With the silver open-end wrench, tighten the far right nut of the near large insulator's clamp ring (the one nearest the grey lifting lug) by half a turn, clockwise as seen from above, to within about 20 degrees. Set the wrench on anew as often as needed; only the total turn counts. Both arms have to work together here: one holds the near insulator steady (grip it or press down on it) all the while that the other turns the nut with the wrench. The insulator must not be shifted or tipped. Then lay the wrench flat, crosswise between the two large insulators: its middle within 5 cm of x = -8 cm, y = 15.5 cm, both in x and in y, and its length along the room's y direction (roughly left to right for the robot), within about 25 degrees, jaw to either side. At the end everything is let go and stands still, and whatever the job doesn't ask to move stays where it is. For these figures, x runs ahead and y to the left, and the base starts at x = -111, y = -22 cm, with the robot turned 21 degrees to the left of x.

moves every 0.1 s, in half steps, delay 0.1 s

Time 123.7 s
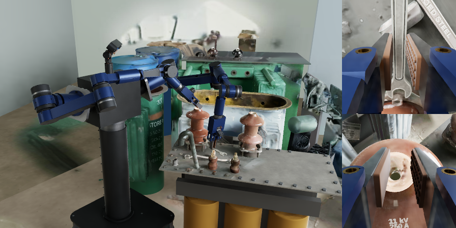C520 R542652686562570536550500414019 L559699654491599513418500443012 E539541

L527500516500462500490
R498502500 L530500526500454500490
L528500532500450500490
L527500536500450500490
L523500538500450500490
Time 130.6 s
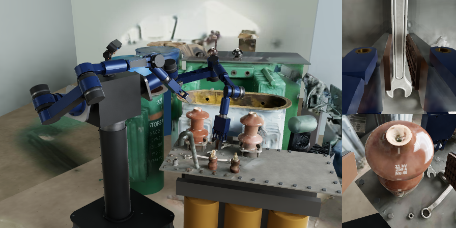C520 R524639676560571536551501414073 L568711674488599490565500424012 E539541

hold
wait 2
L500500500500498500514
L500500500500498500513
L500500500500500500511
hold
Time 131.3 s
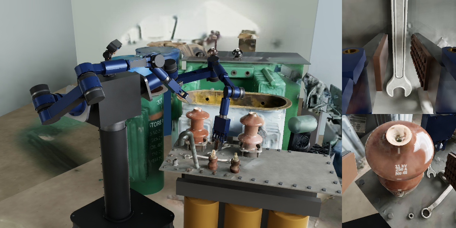C520 R524639676560571536551501414073 L568711674488599490565500424022 E539541

hold
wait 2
L502488500
L502476500
L507456491500500500505
L511440485500500500505
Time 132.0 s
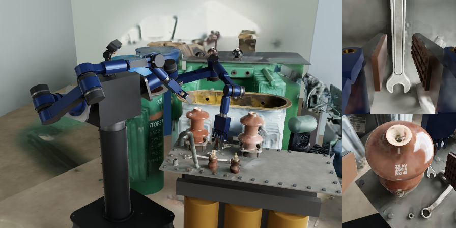C520 R524639676560571536551501414073 L569708674488599490565500424023 E539541

L515426481498500500507
L516420479498500500505
L515418481500500500511
L509418485500500500509
L507432489498500500511
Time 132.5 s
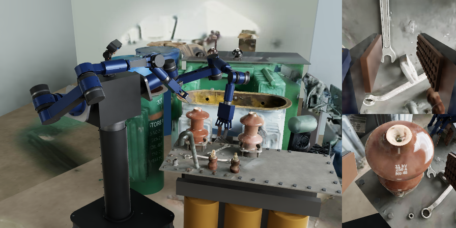C520 R524639676560571536551501414073 L572688670488599491566501425034 E539541

L505450492498500500506
L504472496
L500494498
hold
hold
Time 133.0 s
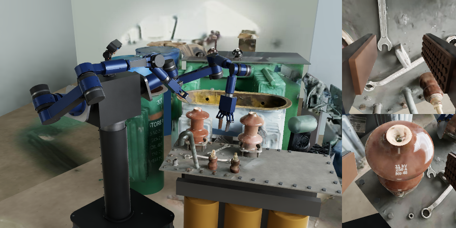C520 R524639676560571536551501414073 L573679669488599490566500425041 E539541

hold
hold
hold
hold
hold
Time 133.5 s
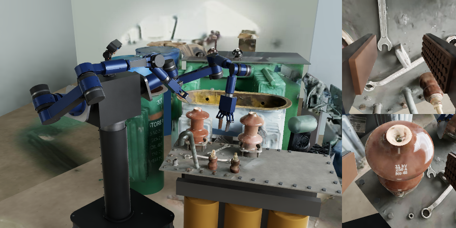C520 R524639676560571536551501414073 L573679669488599490566500425041 E539541

hold
hold
hold
hold
hold
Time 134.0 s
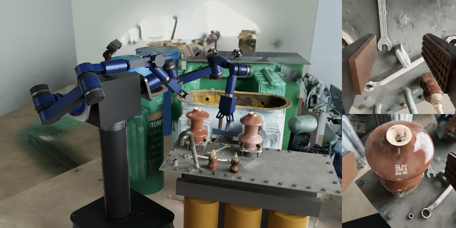C520 R524639676560571536551501414073 L573679669488599490566500425041 E539541

done
